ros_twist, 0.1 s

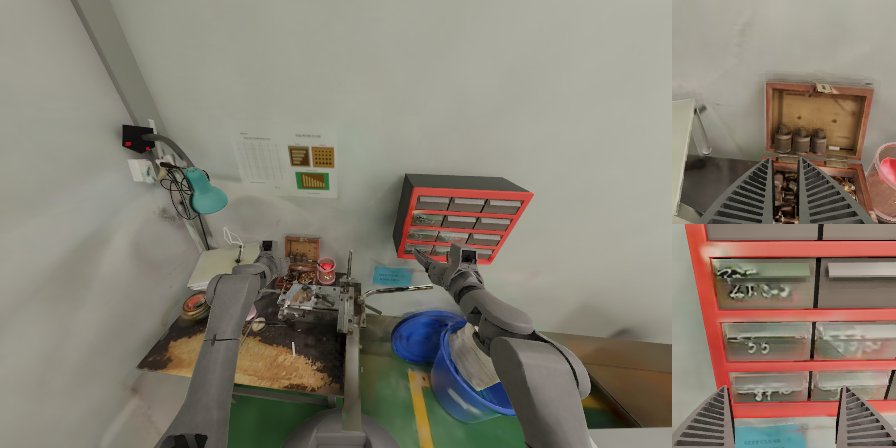R 550 -309 319, 94 -12 -31, -13 -99 0, 99. L 644 246 194, 82 1 -57, 1 -100 0, 22. Base. Camera 57 27 757, 84 0 -54, 0 -100 1

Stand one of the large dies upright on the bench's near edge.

right_twist: {linear: {x: 0.000, y: 0.000, z: 0.000}, angular: {x: 0.00, y: 0.00, z: 0.00}}
right_gripper: {position: 0.099}
left_twist: {linear: {x: 0.000, y: 0.000, z: 0.000}, angular: {x: 0.00, y: 0.00, z: 0.00}}
left_gripper: {position: 0.022}
cmd_vel: {linear: {x: 0.048, y: -0.004}, angular: {z: 0.00}}
